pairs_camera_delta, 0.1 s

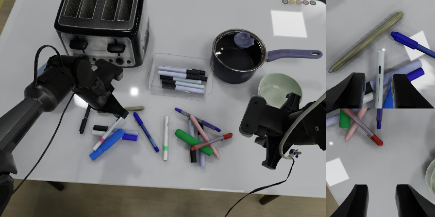R 228 54 536, -4 19 98, 41 -89 19, 26. L -143 4 670, 19 36 91, 81 46 -35, 25. Camera 692, 0 -42 -91

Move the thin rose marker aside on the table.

R: position x=+0 y=+0 z=+0 rotation rx=+0.1 ry=-0.1 rz=+0.0 grip=+1 | L: position x=-1 y=+7 z=+2 rotation rx=-2.0 ry=-0.4 rz=+0.3 grip=+1
